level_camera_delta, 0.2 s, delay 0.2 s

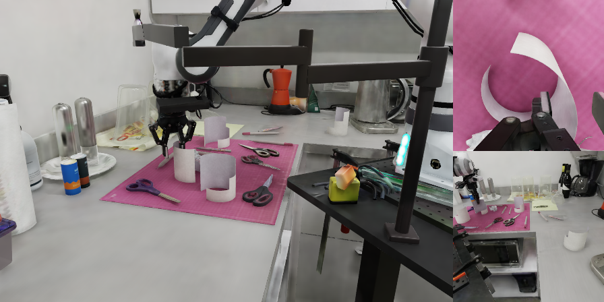R -150 333 942, 0 100 0, -92 0 -39, 40. Camera 413, 0 33 95, 100 0 0

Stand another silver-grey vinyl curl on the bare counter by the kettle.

R500500500500500500496
